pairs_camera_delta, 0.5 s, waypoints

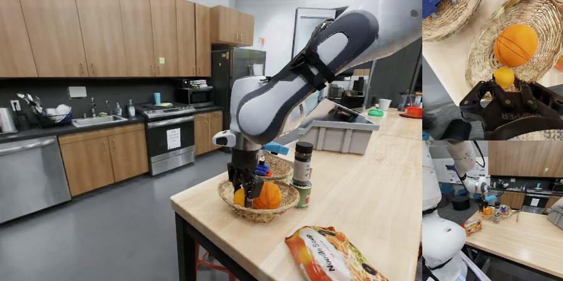R 92 172 600, 0 95 31, 46 27 -85, 51. Camera 400, 0 -95 -31

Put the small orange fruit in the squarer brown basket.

position x=+2 y=-1 z=-1 rotation rx=+0.2 ry=+0.1 rz=+0.1 grip=-40
